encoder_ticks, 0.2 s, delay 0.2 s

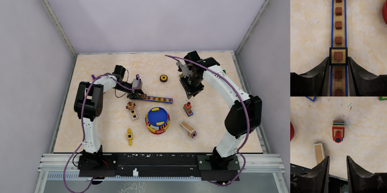R joints 22 100 92 -69 -1 -4, 313 -181 153, 17 11 -98, 44 -90 -2, 30. L joints -13 120 79 -34 62 78, 377 83 45, -9 -89 -45, -99 13 -6, 31. Camera -157 25 959, 50 4 -87, 1 -100 -4
2297,3188,3093,1262,2034,2004,30,1897,3418,2952,1656,2748,2939,31

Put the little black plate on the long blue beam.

2297,3188,3093,1262,2034,2004,30,1886,3465,2988,1590,2668,2936,18
